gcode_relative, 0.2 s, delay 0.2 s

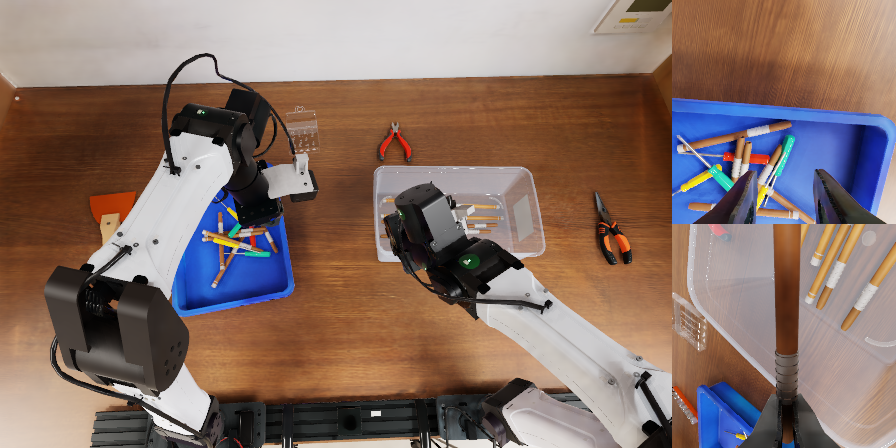R 319 -90 138, 59 18 -79, -72 -31 -61, 7. L 341 131 150, -4 -18 -98, -96 -26 9, 29. Camera 67 30 794, 37 -2 -93, -3 -100 1

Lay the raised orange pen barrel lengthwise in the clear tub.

T1 G91 G1 X5.8 Y-25.2 Z0.0 A-0.3 B3.8 C-4.0 S0.0
T2 G91 G1 X0.5 Y17.5 Z-6.6 A1.6 B-2.4 C-4.3 S28.7
